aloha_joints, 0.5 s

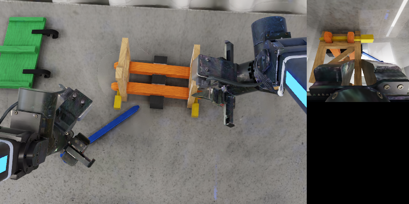R joints 6 143 100 -38 -47 -78, 466 -83 84, 4 72 -69, -100 6 1, 14. L joints -9 117 51 -2 4 28, 378 178 56, 36 -14 -92, 58 81 11, 42. Camera 163 2 834, 35 1 -94, 2 -100 0
[-0.152, 2.045, 0.890, -0.039, 0.065, 0.486, 0.49, 0.099, 2.498, 1.752, -0.670, -0.818, -1.361, 0.17]

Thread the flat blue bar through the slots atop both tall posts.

[-0.145, 2.086, 1.010, -0.337, 0.053, 0.664, 0.50, 0.099, 2.498, 1.752, -0.670, -0.818, -1.362, 0.00]
